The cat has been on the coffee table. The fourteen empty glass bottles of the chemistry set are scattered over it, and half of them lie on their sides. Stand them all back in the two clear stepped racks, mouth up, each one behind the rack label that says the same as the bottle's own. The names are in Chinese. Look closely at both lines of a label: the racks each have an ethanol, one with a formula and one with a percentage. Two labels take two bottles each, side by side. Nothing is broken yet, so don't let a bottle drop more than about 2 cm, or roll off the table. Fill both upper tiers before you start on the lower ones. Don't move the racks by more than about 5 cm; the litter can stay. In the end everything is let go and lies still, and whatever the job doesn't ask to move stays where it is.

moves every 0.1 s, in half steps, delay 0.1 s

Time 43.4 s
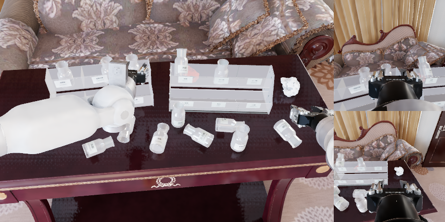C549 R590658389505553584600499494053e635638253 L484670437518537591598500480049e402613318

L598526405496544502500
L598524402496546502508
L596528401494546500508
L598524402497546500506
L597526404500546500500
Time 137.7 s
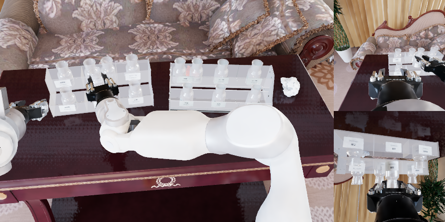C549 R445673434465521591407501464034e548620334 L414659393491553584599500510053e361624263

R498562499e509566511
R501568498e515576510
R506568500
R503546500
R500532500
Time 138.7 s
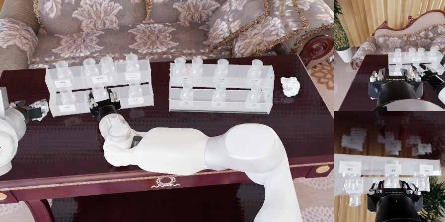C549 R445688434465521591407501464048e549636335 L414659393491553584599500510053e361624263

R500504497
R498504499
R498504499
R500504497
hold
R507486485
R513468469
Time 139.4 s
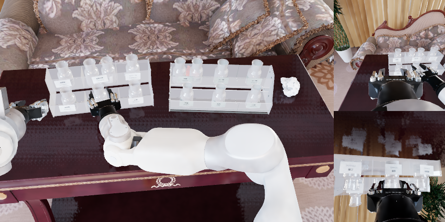C549 R446688433465522591407501464049e551635335 L414659393491553584599500510053e361624263

R518448449
R518440434e558482494
R522442416500498503511e565488493
R526450403499498504511
R519456414499496502508
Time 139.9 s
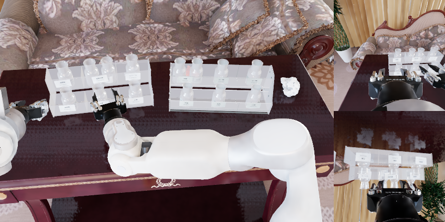C549 R454676416466522592406501465057e562630334 L414659393491553584599500510053e361624263

R513456430
R511468457e527500494
R504480471e520510496
R503492487
R498496493
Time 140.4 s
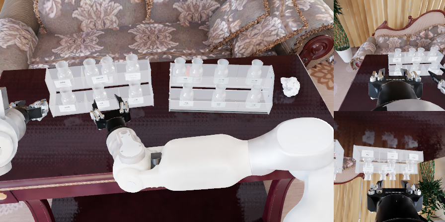C549 R456669406465522591407501464059e570627332 L414659393491553584599500510053e361624263

hold
hold
hold
hold
hold
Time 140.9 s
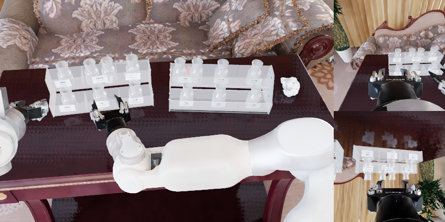C549 R456669406465521591407501464059e570627332 L414659393491553584599500510053e361624263

hold
hold
hold
hold
hold
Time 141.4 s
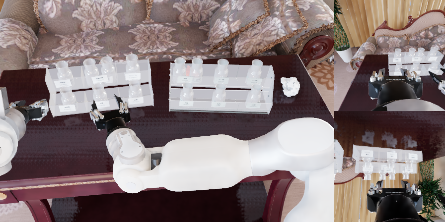C549 R456669406465521591407500464059e570627332 L414659393491553584599500510053e361624263

hold
hold
hold
hold
hold
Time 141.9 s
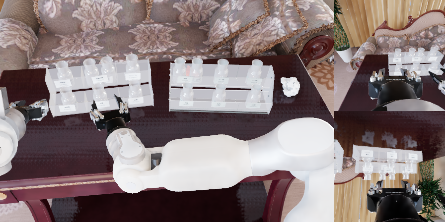C549 R456669406465521591407500464059e570627332 L414659393491553584599500510053e361624263

done
